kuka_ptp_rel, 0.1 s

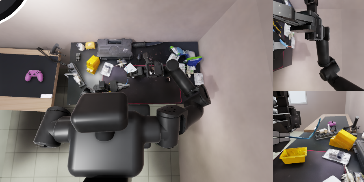R joints -24 -49 39 -98 -131 64 -11, 311 -53 195, -10 92 -38, 4 -38 -93, 3. L joints 18 26 -25 -115 14 -9 -52, 237 -44 206, 10 -99 5, -99 -10 1, 0. Camera 80 -104 984, 15 0 -99, -1 -100 0

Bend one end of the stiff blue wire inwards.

R: GRIP(0.0)
L: PTP_REL {A1 -1.30, A2 0.25, A3 0.77, A4 -0.64, A5 1.23, A6 1.75, A7 -0.42}
